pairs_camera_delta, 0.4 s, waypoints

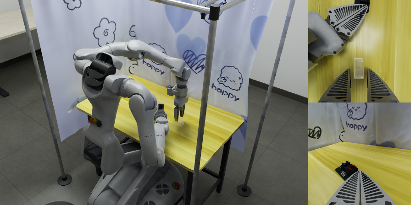R 24 52 2084, -7 -25 97, 99 6 8, 0. L 163 97 1961, 0 82 57, 63 -44 64, 50. Camera 1239, 0 -83 -56

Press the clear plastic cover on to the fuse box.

R: position x=+0 y=+0 z=+0 | L: position x=-1 y=+17 z=+12 rotation rx=+0.0 ry=-0.3 rz=-0.3 grip=+2
